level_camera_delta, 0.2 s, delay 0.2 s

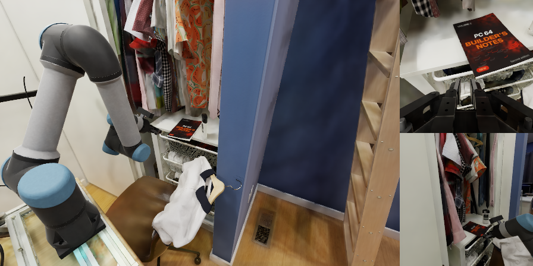R -238 582 890, 42 66 62, 78 9 -62, 15. Camera 636, -1 56 83, 100 1 0

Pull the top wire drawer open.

R495521519503494494492
